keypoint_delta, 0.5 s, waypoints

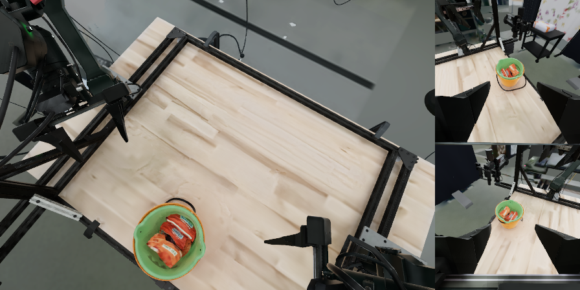R 82 377 -95, -80 60 8, 11 1 99, 79. L -209 373 109, 38 58 -72, -88 -1 -47, 79. Camera 703, 0 96 29, 100 0 0

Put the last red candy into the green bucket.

done
